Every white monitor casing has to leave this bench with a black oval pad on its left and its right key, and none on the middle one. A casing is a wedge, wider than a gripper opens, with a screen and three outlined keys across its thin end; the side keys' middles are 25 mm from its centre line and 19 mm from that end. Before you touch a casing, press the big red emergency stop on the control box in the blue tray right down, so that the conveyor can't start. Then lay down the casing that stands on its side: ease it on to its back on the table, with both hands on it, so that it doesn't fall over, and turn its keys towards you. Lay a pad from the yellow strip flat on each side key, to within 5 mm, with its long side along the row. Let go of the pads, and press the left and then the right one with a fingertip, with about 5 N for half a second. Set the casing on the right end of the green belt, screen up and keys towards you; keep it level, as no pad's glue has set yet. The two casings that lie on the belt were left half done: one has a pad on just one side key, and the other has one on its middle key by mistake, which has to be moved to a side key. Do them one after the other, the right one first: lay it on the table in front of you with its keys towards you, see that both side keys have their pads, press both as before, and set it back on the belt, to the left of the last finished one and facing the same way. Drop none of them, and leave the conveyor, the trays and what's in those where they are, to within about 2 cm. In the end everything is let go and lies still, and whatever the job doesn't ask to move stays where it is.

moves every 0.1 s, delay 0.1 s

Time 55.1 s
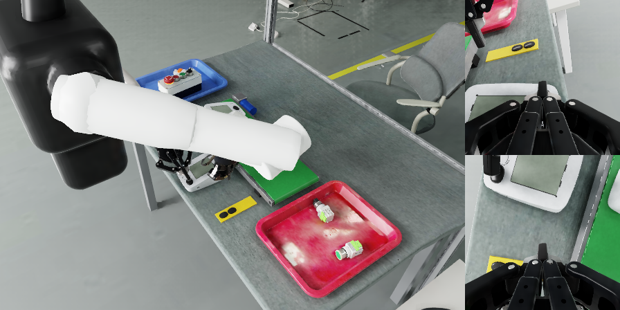C544 R502703433499597524568483571000e518611369 L471708438552545428585479548000e398654512

L498504504
L498503504
L497504505
L497506506
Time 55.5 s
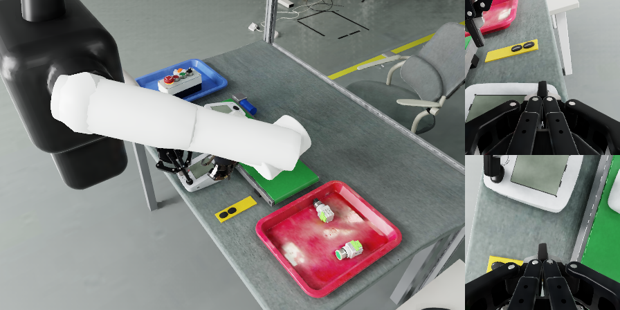C544 R502703433499597524568483571000e518611369 L471709438552544427585479548000e398654511

L497505505
L498505504
L498505504
L498505504
L498505504
L498505504
L500501500
L502498496
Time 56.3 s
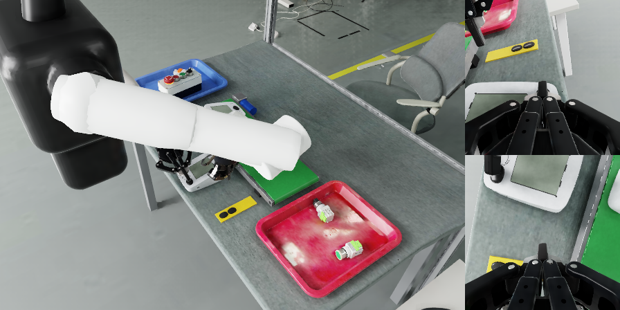C544 R502703433499597524568483571000e518611369 L471709438552543427585479548000e398654511

L503495492
L505492489
L504493492
L503495497
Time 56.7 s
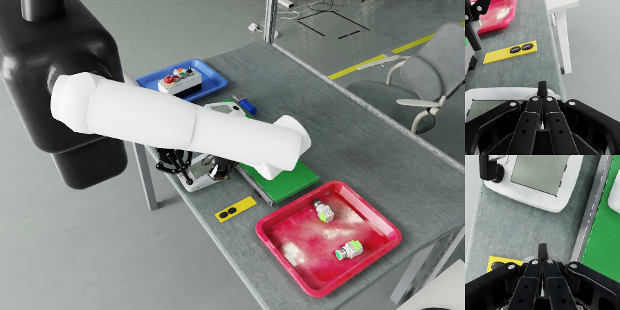C544 R502703433499597524568483571000e518611369 L472708436552546428585479548000e398654511

L502497499
L502497499
L502497499
L502497499
L501498499
hold
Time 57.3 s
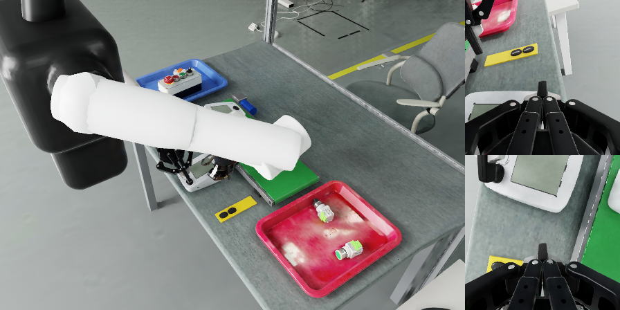C544 R502703433499597524568483571000e518611369 L472707436552545427585479548000e398654511

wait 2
R494503502502503500540 L497494508504494500500
R489505504504508500540 L494489516509489499500
R483507505504510501540 L488495527511488499500
R481507506504510501540 L487500533511487499500
